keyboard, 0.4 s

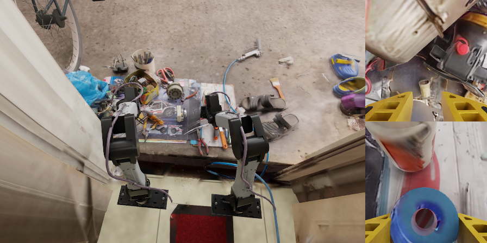R 162 902 582, 3 76 65, 100 -1 -4, 50. L -264 879 514, -37 89 27, 51 -5 86, 26. Camera 924, 1 87 50, 100 -2 0

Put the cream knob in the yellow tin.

R> a6 r1 w2 x42 L> d1 f6 k1 q1 l1 x1
